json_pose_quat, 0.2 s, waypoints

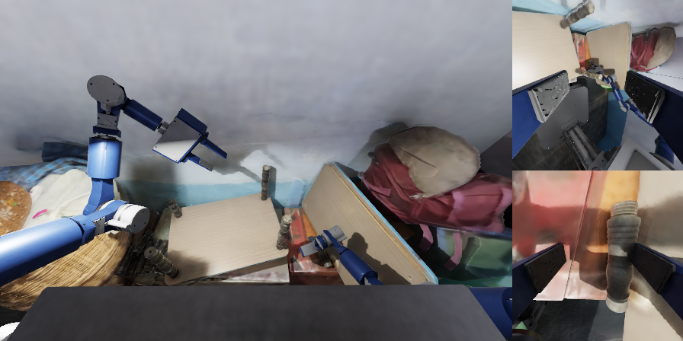R 473 -301 -72, 27 -18 -95, 26 -93 25, 86. L 550 134 500, 1 -70 -71, 2 -71 70, 69. Base. Camera 118 -2 889, 70 0 -71, 0 -100 -1
{"right": {"position": [0.473, -0.301, -0.072], "rotation": [0.109, 0.976, 0.146, 0.120], "gripper": 0.086}, "left": {"position": [0.550, 0.134, 0.500], "rotation": [0.378, 0.926, 0.011, 0.003], "gripper": 0.069}, "base": [0.000, 0.000, 0.000]}

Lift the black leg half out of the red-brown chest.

{"right": {"position": [0.471, -0.298, -0.071]}, "left": {"rotation": [0.378, 0.926, 0.010, 0.003]}}
